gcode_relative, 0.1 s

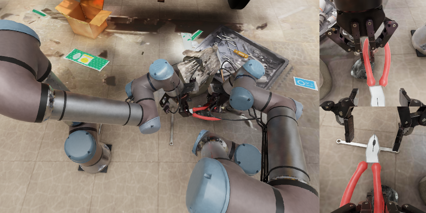R 260 -202 120, -6 34 -94, 99 17 0, 19. L 234 -110 154, -1 -47 -88, -100 1 0, 71. Camera -172 10 935, 46 2 -89, 7 -100 1

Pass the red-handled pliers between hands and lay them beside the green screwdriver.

T1 G91 G1 X0.1 Y-0.5 Z0.1 A0.0 B0.0 C0.0 S0.0
T2 G91 G1 X0.0 Y0.0 Z0.0 A0.0 B0.0 C0.0 S70.7
